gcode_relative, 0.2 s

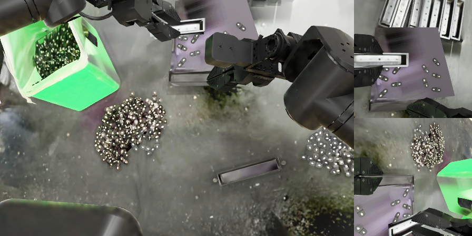R 390 -37 33, 0 65 -76, 100 0 -1, 2. L 506 55 58, 2 -29 -96, -100 -5 -1, 22. Camera 146 -205 884, 18 28 -94, 5 -96 -27

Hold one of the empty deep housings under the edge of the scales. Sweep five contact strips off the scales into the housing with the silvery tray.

T1 G91 G1 X0.0 Y0.0 Z0.0 A0.0 B0.0 C0.0 S0.0
T2 G91 G1 X-9.7 Y1.4 Z-0.1 A0.1 B-0.4 C0.5 S0.0
